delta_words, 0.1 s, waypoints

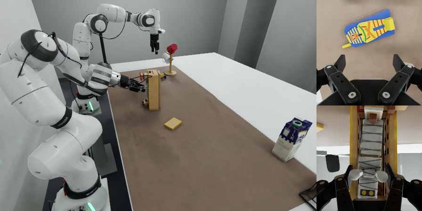R -99 495 1009, 89 43 14, -15 0 99, 58. L -34 408 1549, -1 100 0, 39 0 -92, 87. Camera 647, 0 53 85, 100 0 0

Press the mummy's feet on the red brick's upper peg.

R up 6 away 8 ccw 1 tipright 1 open 1 L right 0 tipaway 0
